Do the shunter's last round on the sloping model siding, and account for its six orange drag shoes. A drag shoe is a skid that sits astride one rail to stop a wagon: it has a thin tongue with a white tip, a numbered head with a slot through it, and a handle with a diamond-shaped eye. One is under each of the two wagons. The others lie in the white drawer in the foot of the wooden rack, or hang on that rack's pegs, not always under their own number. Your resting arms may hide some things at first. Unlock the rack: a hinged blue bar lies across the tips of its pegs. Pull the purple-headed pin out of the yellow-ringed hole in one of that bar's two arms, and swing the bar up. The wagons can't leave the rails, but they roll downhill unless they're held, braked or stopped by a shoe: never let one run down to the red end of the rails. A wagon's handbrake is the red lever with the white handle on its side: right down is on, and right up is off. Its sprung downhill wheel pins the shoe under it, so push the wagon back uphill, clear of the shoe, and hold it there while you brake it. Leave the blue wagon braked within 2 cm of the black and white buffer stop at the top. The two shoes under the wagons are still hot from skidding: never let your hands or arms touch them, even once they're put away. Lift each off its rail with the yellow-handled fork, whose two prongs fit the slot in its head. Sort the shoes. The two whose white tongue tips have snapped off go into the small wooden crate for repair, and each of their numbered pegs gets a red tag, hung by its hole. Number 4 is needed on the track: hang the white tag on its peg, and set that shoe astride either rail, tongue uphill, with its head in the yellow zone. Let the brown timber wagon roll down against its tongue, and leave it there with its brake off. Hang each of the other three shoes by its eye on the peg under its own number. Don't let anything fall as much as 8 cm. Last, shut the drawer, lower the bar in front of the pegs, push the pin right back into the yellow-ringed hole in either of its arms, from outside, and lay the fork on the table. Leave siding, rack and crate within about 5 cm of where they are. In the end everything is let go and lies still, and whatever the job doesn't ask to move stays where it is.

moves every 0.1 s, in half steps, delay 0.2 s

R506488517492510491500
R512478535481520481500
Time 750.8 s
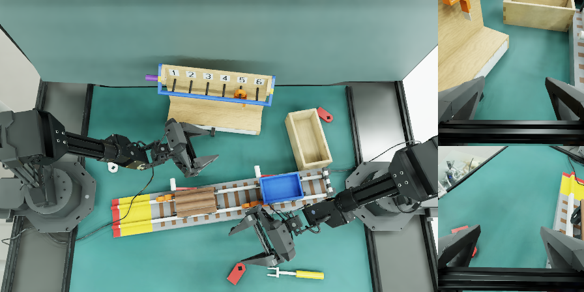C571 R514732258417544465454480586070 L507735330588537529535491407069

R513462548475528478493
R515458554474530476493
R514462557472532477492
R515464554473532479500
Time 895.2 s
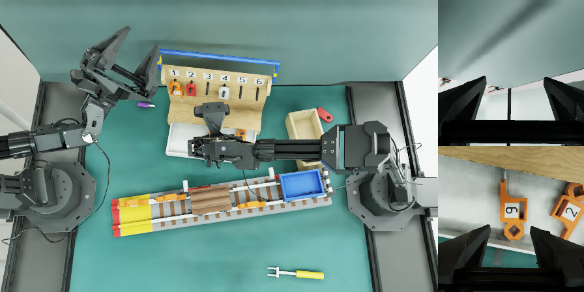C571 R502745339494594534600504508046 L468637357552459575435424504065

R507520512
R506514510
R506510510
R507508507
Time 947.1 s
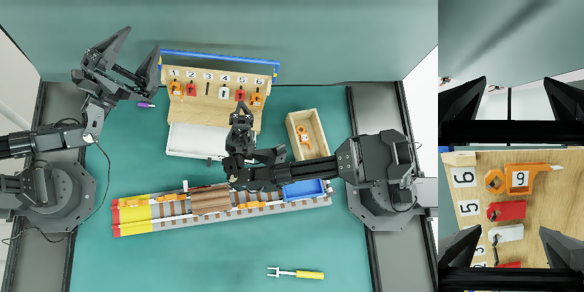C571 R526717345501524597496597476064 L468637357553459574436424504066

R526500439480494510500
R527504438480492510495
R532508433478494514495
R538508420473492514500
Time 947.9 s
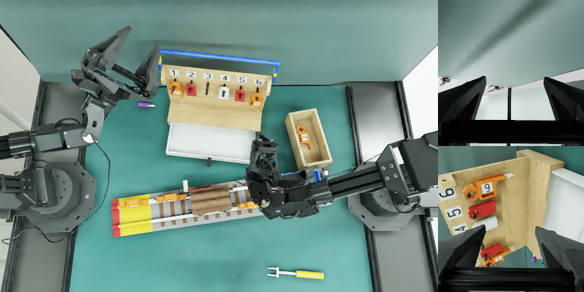C571 R535719326490545589488588454055 L468637357553459574436424504066

R527510438480492510500
R527514438481492507495
R532520433478494509495
R538522420474492511500
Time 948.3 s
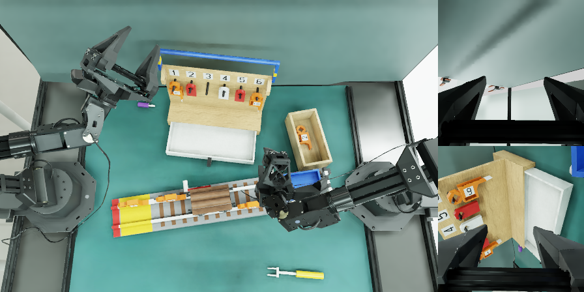C571 R541721314483557581485579441050 L468637357553459574436424504066

R529516437480494510500
R530518439479494508495
R533524432478494509495
R539526422474492511500
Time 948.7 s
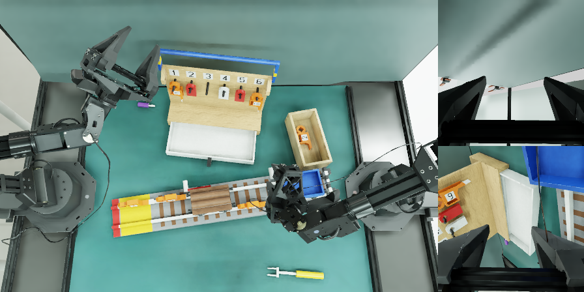C571 R545723304477564573482571432046 L468637357553459574436424504066

R530522439481494507500
R530522439481494507495
R534526434478494509495
R540530421473490510500
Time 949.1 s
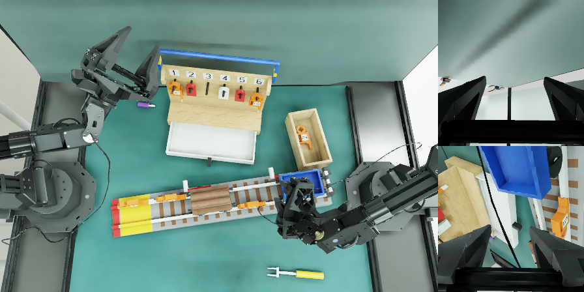C571 R549726294470571564481562424042 L468637357553459574436424504066

R532524438480492505500
R533526439480494505500
R535532436479496508500
R540534424475492509500
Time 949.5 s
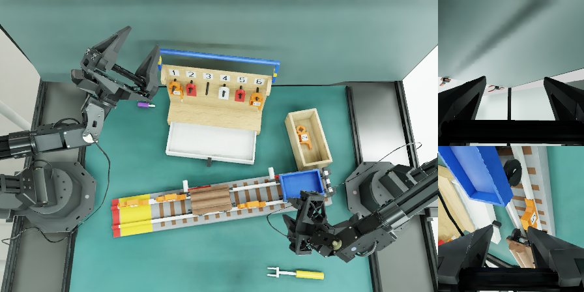C571 R555730282462577552481548415039 L468637357553459574436424504066

R533528439483494506500
R534528441483494506500
R537534435478494507500
R541538425475492509500
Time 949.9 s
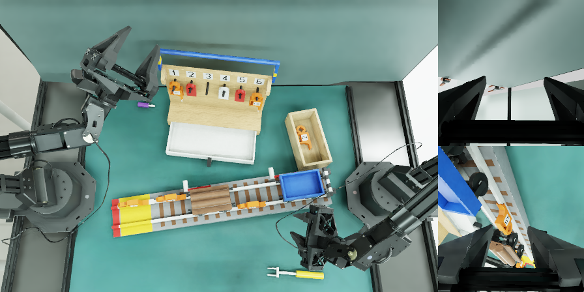C571 R559734272456579543482539410039 L468637357553459574436424504066

R533530444480494505500
R533530444482494504500
R536534437479494508500
R542540427478492509500
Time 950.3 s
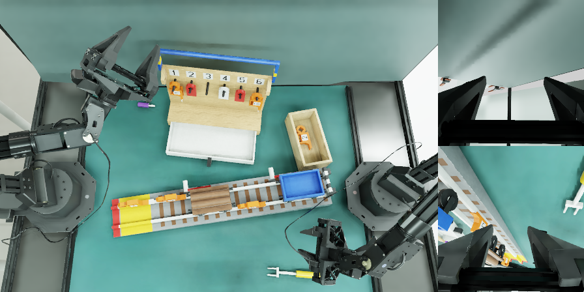C571 R564739260449581529484523404039 L468637357553459574436424504066

R535536443484492505500
R532538449485492502500
R529540452485494502500
R530542450486494504500
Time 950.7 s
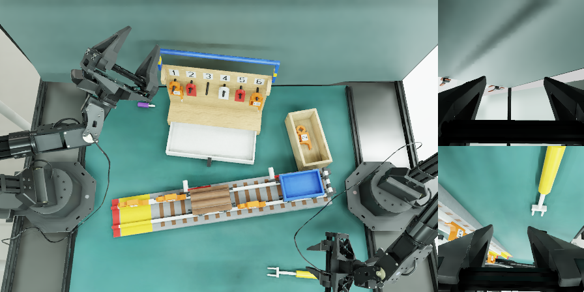C571 R568742251444581518487512402039 L468637357553459574436424504066

R527538457488494503500
R524532474493496500500
R511532488
R503534498
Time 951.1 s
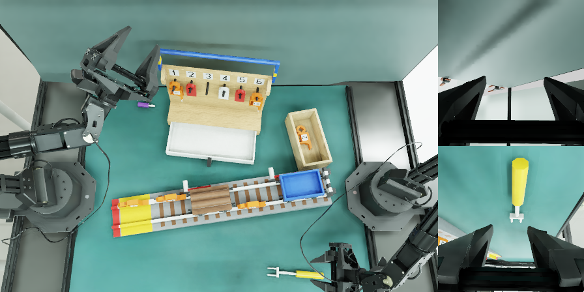C571 R571747243440580509490503401039 L468637357553459574436424504066

R501534502
R499532503
R499530506
R499530506
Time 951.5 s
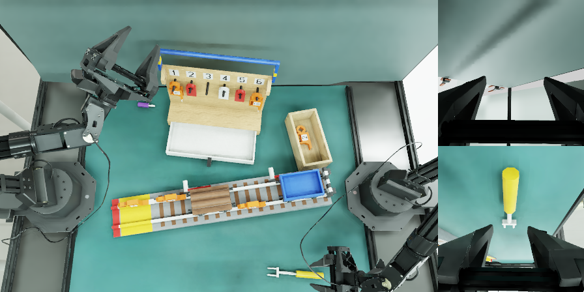C571 R570750242440580507492503400039 L468637357553459574436424504066

R499528506
R500526504499504498500
R503520505
R507518507
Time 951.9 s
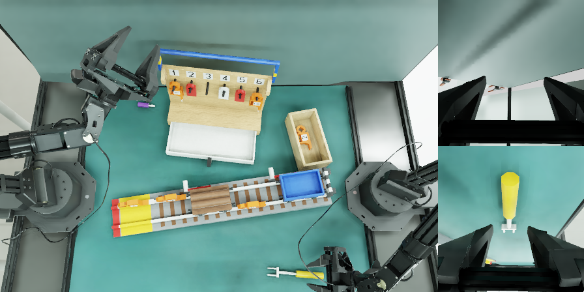C571 R568752242440579507491502400039 L468637357553459574436424504066

R507516507
R507514507501504494500
R507514507501504494500
R507514507
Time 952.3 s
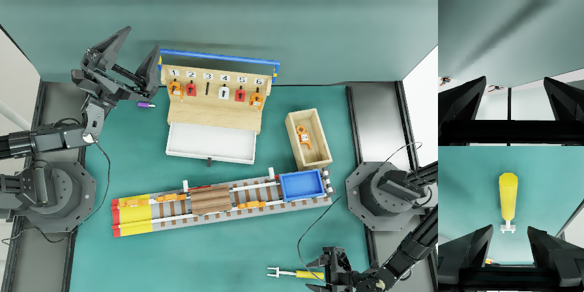C571 R568753242440580507491502400039 L468637357553459574436424504066

R506510506
R505506504
R502504503
hold
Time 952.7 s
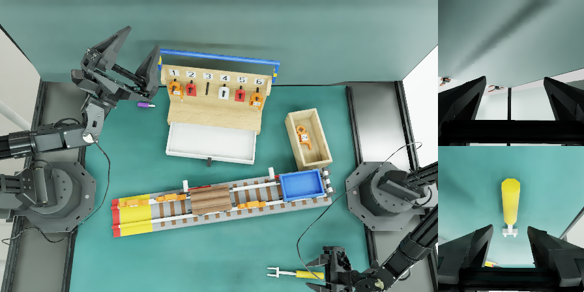C571 R569754242441580508490503401039 L468637357553459574436424504066

hold
hold
R496510500
R490518499
R487522501
